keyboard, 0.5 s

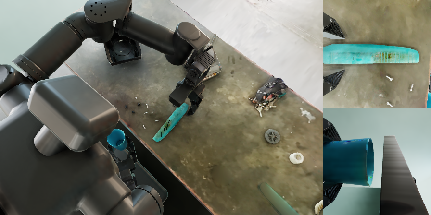R -202 999 237, -33 1 94, 94 0 33, 67. L 85 835 322, -16 97 -20, -79 0 62, 58. Camera 845, 0 93 36, 100 0 0

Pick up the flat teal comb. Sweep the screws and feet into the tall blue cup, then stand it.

R> x41 L> d2 r2
